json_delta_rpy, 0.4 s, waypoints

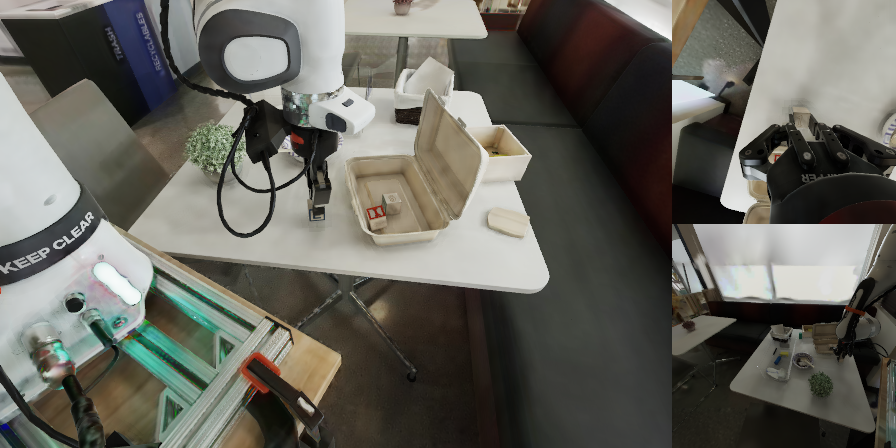R 326 -126 51, -4 1 -100, 72 69 -2, 30. Camera -40 -398 442, 60 38 -70, 51 -86 -2

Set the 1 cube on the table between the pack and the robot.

{"arm": {"position": {"x": 2.7, "y": -4.0, "z": -15.8}, "rotation": {"roll": -0.6, "pitch": -1.5, "yaw": 0.1}, "grip": 0.00}}
